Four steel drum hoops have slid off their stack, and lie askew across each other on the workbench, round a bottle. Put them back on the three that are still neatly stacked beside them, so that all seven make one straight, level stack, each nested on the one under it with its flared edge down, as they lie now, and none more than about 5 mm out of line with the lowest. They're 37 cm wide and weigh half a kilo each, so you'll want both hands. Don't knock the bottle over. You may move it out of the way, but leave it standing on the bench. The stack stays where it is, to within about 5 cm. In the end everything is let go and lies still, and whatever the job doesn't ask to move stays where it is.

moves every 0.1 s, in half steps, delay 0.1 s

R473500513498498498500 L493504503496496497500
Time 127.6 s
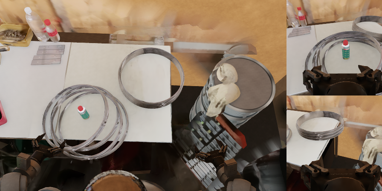C566 R577780317478558578596499528102e570737173 L408779320523557579597497474102e406729174

R447500525 L487508506494492497500
R404492543499494496500 L475512512491486496500e469498513
R384494554497494493500e597506549 L473518513487482493500e458496519
R367486560499490494484e712456595 L474522509487484495485
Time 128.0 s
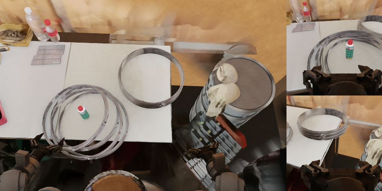C566 R566780324481561577596496527102e576740179 L405781322518561577598492483102e402729176

R363498549493486493484 L473520511487482493485
R359504549492488490477e720464739 L471520515487482493477e416454527
R356506550492488486485e651502781 L470526511485484495484e409444532
R358506553491488484479e582524800 L470526509485482495479
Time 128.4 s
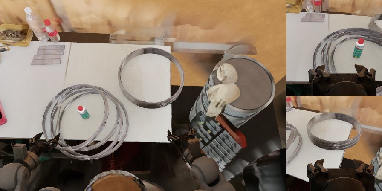C566 R542778335479563575595495531080e609737206 L400784325512567573599486497081e390726181

R361506557493488482486e529524813 L470524509487482495485
R360504565493488480480e474530800 L471522511487484493479e442472540
R355500570496488479486e428530784 L469520513485482493486e443472544
R348494575497488481479e395522753 L466522510485482495479
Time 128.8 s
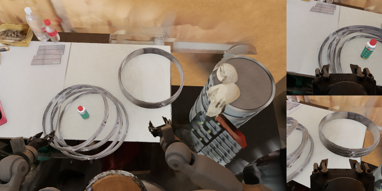C566 R519780344480569570593492535056e613743251 L394789327506574567597481512056e378720189

R356488573501488486486e383508698 L469520513487482495486
R374492566500492490481 L469520513487482493481e461488544
R381496561498494491487 L469520514487482493487e457478547
R379498559495494493491e383474612 L463522511487482495491
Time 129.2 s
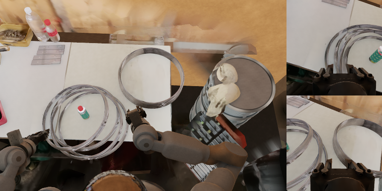C566 R491779357482572567590484541034e590746290 L389793330502580559594478527034e369718198

R383498561496496491500e385460603 L467522512487482495500
R386504564498496489500 L469522513487482495500e459468553
R387510560498496491500 L469522514487482495500e452448558
R412520545497498493500e413456553 L470520507489486496500
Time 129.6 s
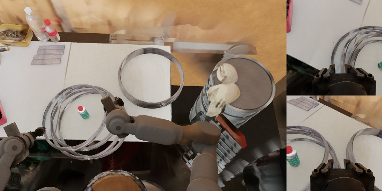C566 R466779369483575564587481546028e567740309 L383797333498586551588477542028e362715208

R436518537497498493500e437452543 L477518504493490497500
R471512523 L487512502496494499500e483472523
R492502509 L493504503e487472516
hold
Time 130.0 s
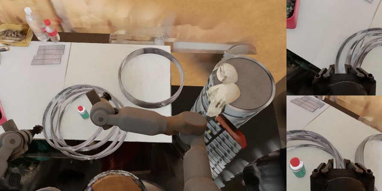C566 R455782374485577563586479547028e555734316 L380799334497588547585477548028e358709214

hold
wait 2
R502516498 L503518496
R505532497 L507536493
R511546494e517484507 L510546488e488476522
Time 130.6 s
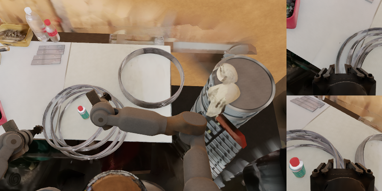C566 R454783374485576563585478547028e555734316 L380802334496588547585478548028e357708216

R515546495e520474512 L511540494e484472530
R514522503502500498472 L505526493498502502471
R507508503502500500472 L501512494498502502471
R502500502500500500483 L500502498500500500482
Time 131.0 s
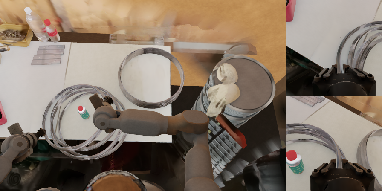C566 R456790373485576563585479547013e557732317 L382808333497588547585478548012e355705219

R502500502500500500491 L500502498500500500493
R504500503500500500491 L500502498500500500493
R504500501500500500491 L500502498500500500493
hold
hold
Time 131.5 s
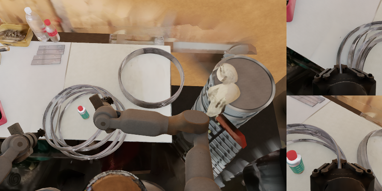C566 R456790373484576563585479548009e558731317 L382808333497588547585478547007e355705219

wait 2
R504474503 L500474500
R504446503 L502446500
R517432515505502505491 L511426518503500507493
R532436524506502509491e551438522 L523422531506500509493e490482519
R566456539505502515491e592434509 L552424546507502516493e476470565
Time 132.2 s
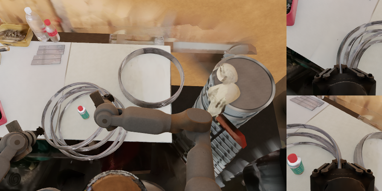C566 R459782374483576562586480547009e562728317 L384798333495588546585479548007e355704220

R590464553511502518491 L574428561508502520493
R608482555509504518491 L592434564508506520493
R606488554507504518491 L592440562508506520493
R605486556507504518491e606466455 L594444564508504520493
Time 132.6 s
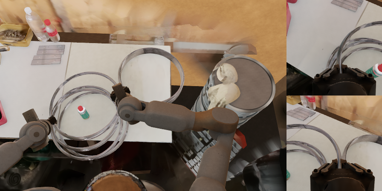C566 R476777384474570566588490546009e583720314 L399785344484585551588488547007e352692244

R605484556507504516491e596462453 L594446564507504518493
R607488559506502511491 L597462567506506513493
R608498563504504509491 L599476571504504511493
R610504565503504507491 L600486576505504507493
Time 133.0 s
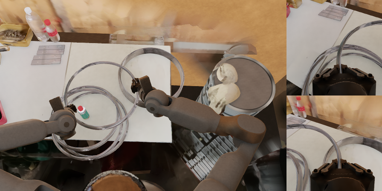C566 R497775395467565569590497545009e602714305 L420777357476581554589496544007e362672284

R609502567 L599492578504502503493
R610508565502504500491 L600502576
R609512567 L597508579504502501493
R608524565 L595520577
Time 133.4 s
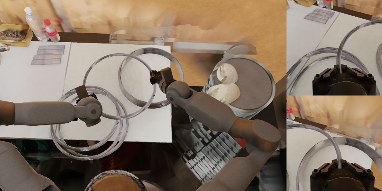C566 R519778408467563570590499543009e610710298 L441778370476580555591498542007e382670309

R606530565502506500491 L595526577
R606534565500506500491 L596530575e587552559
R604534564 L593530577502500500493e584558550
R604534564e491516502 L594530575
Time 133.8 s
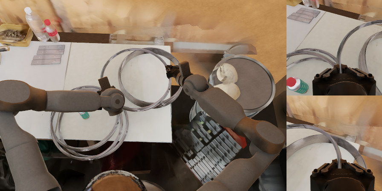C566 R540784420468563570591499542009e612709296 L461785384476580555591499541007e401677323

R600532564502504500491e486522508 L590528576502500498493
R578534549 L568528560
R554532537 L544528545
R525520521 L518514524
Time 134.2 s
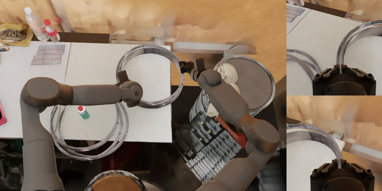C566 R557792430469563571591499541009e610712297 L478793395478580556592498540007e417686329

R509506508 L502500513
R501498504 L497494507
R502498502 L499494506
R502498502 L499494506
R502498502 L497494506
L497494504
L499496504
L499496504
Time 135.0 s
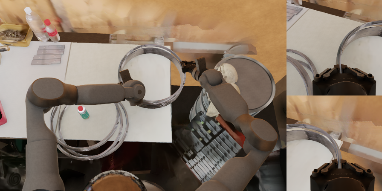C566 R559793432469563571592499540009e609713298 L480794397477580556591498540007e420688330

hold
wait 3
R500508500 L498506500
R498512502 L496512499
R498514500 L496516497498500500493
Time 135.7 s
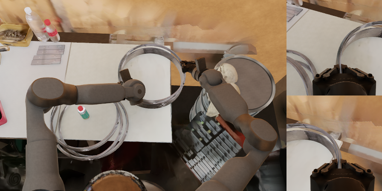C566 R559794432469563571592499540009e608713299 L480794398477579556591498541007e420688330

R498514500 L496516497
R498512500 L498516498
R500510500 L499514496
R500510500 L499514496e496518499
